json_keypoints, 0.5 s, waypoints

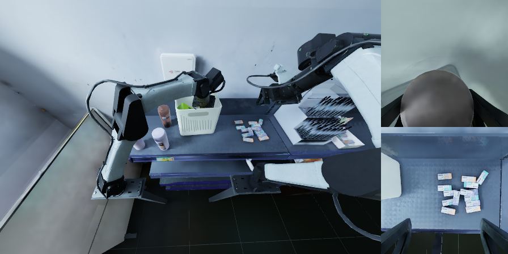R 269 -349 257, 42 1 -91, 2 -100 0, 84. L 380 -97 146, 52 -20 -83, -31 -95 3, 63. Camera -83 3 553, 61 -3 -79, -3 -100 2
{"right": {"points": [219.0, -350.2, 366.0, 268.3, -297.0, 257.2, 270.1, -400.8, 256.8]}, "left": {"points": [317.8, -73.1, 245.6, 367.4, -136.0, 147.1, 393.2, -57.5, 144.6]}}

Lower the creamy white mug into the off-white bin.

{"right": {"points": [219.0, -350.3, 366.0, 268.3, -296.9, 257.2, 270.1, -400.8, 256.7]}, "left": {"points": [319.4, -73.7, 241.4, 373.4, -126.1, 142.4, 393.6, -64.4, 142.0]}}
